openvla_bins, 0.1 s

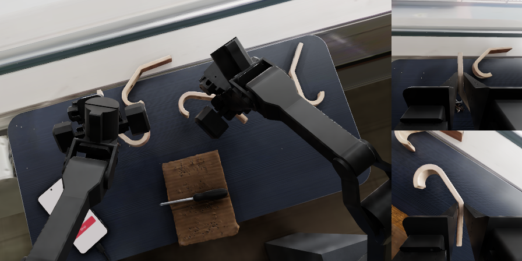R 63 -67 894, -25 1 97, 67 -72 18, 8. L -201 -37 872, -18 -48 86, 96 -26 6, 7. Camera 904, 0 -24 -97

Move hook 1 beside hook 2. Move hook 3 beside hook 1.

156 117 132 128 134 151 0 128 128 128 128 128 128 0
